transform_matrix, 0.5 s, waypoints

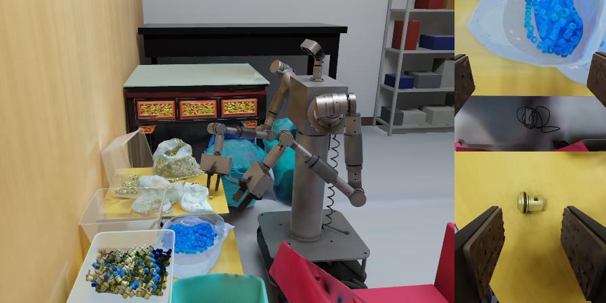R 438 -25 52, 18 33 -93, 88 -47 0, 37. L 372 454 210, 58 3 -81, 3 -100 -1, 78. Camera 552 1775 902, -10 -93 -34, -99 10 0
right matrix: 0.431 0.884 0.181 0.438 0.819 -0.468 0.333 -0.025 0.379 0.005 -0.925 0.052; gripper: 0.037
left matrix: 0.813 0.032 0.581 0.372 0.021 -0.999 0.027 0.454 0.582 -0.010 -0.813 0.210; gripper: 0.078

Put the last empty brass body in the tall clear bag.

right matrix: 0.423 0.884 0.198 0.442 0.809 -0.467 0.357 -0.018 0.408 0.009 -0.913 0.034; gripper: 0.036
left matrix: 0.812 0.033 0.582 0.372 0.022 -0.999 0.027 0.454 0.583 -0.009 -0.813 0.210
